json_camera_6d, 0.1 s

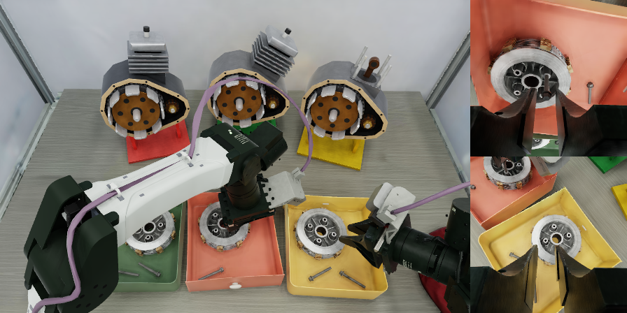R 205 135 590, -68 -24 69, 61 -71 35, 18. L 0 134 694, 17 56 81, 22 78 -59, 22. Camera 709, 0 -60 -80
{"right": {"position": [0.205, 0.135, 0.590], "rotation": [-0.409, -0.657, -0.634, 0.606, -0.715, 0.350], "gripper": 0.018}, "left": {"position": [0.000, 0.134, 0.694], "rotation": [0.961, -0.276, -0.013, 0.216, 0.780, -0.588], "gripper": 0.022}}

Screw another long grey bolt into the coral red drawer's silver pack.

{"right": {"position": [0.205, 0.135, 0.591], "rotation": [-0.408, -0.658, -0.633, 0.606, -0.714, 0.351], "gripper": 0.018}, "left": {"position": [0.001, 0.123, 0.692], "rotation": [0.956, -0.293, -0.020, 0.227, 0.783, -0.579], "gripper": 0.023}}
